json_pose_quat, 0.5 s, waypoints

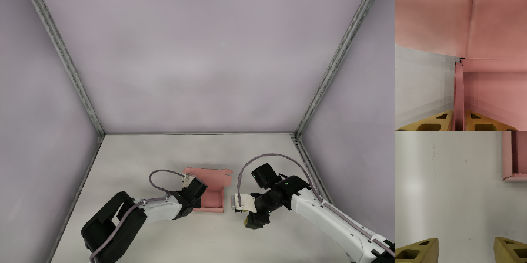R 212 -141 134, 2 41 -91, 100 -7 -1, 39. L 346 65 32, 61 -6 -79, -7 -100 2, 6. Camera -73 42 861, 70 -2 -71, -1 -100 1
{"right": {"position": [0.212, -0.141, 0.134], "rotation": [0.145, -0.714, -0.668, -0.151], "gripper": 0.039}, "left": {"position": [0.346, 0.065, 0.032], "rotation": [0.019, 0.946, -0.032, 0.322], "gripper": 0.006}}

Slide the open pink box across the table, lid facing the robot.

{"right": {"gripper": 0.040}, "left": {"position": [0.346, 0.135, 0.032], "rotation": [0.007, 0.947, -0.021, 0.320], "gripper": 0.002}}
